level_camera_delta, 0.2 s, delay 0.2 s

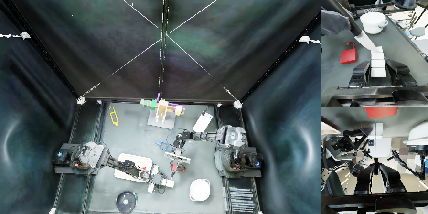R 104 1101 110, -25 31 -92, 97 2 -25, 10. L 75 1206 66, 84 50 -22, -25 0 -97, 36. Camera 1227, 3 90 44, 100 -3 0

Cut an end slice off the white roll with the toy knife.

R499509501499501499490 L500500500500500500496
